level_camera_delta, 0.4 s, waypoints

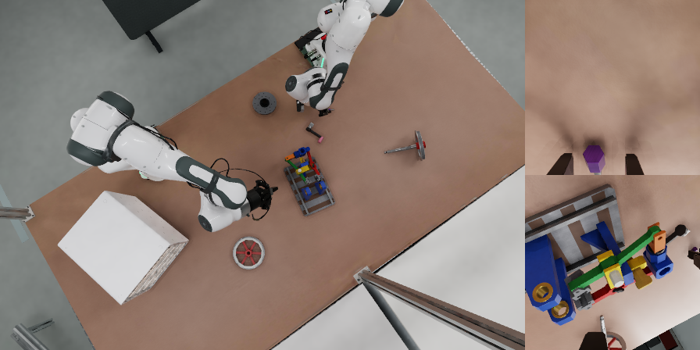R 37 1212 166, 67 61 41, -20 -39 90, 0. L 326 1445 617, 61 79 3, -4 0 100, 37. Camera 1466, -1 98 18, 100 1 0

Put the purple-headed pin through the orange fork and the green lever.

R500499500500500500500 L498504497500499502501
